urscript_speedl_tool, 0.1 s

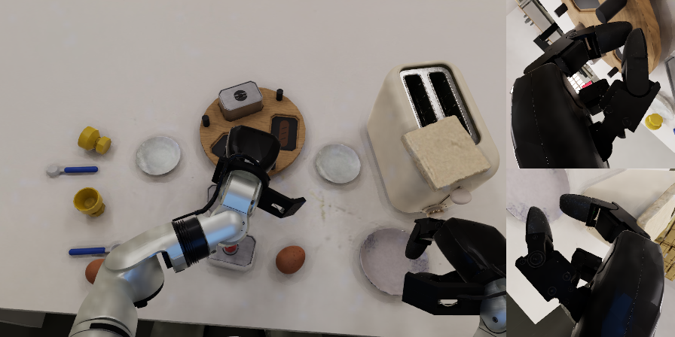R 236 564 131, -26 97 -3, -10 0 99, 21, tips 5 71 130, 4 99 126, -40 44 61. L 4 641 325, -8 98 18, -47 13 -88, 0, tips 0 -86 126, 1 -88 128, -41 -42 56. Camera 677, 0 89 45, 100 0 0

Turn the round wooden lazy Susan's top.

speedl(in_tool([0.000, 0.000, 0.000, 0.00, 0.00, 0.00]), a=5) # right
rq_move(182) # right
set_thumb([0.000, 0.000, 0.000]) # right
set_index([0.000, 0.000, 0.000]) # right
set_middle([0.000, 0.000, 0.000]) # right
speedl(in_tool([-0.015, 0.015, 0.002, 0.00, 0.00, 0.00]), a=5) # left
rq_move(255) # left
set_thumb([0.000, 0.000, 0.000]) # left
set_index([0.000, 0.000, 0.000]) # left
set_middle([0.000, 0.000, 0.000]) # left
